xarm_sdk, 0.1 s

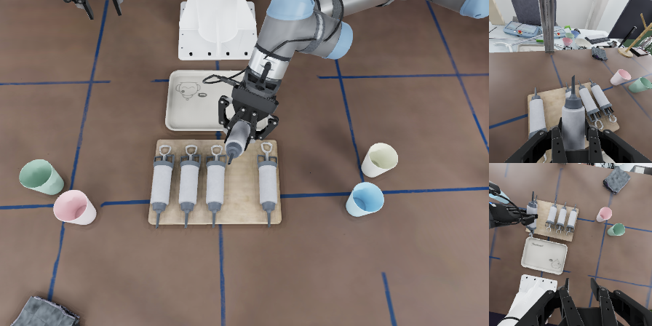R 323 -213 364, 0 0 -100, 17 -98 0, 50. L 517 38 164, 45 -34 -82, -36 -92 18, 44. Camera 861 11 809, -41 6 -91, 6 100 4
right.set_servo_cartesian([323.1, -212.6, 363.7, 179.9, 0.0, 9.9])
right.set_gripper_position(485)
left.set_servo_cartesian([516.6, 38.0, 163.7, 167.8, -32.4, -14.9])
left.set_gripper_position(424)

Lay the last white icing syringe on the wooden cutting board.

right.set_servo_cartesian([324.3, -270.6, 351.5, 179.9, 0.0, -0.2])
right.set_gripper_position(479)
left.set_servo_cartesian([573.8, 50.1, 107.6, 178.8, -13.3, -4.4])
left.set_gripper_position(34)
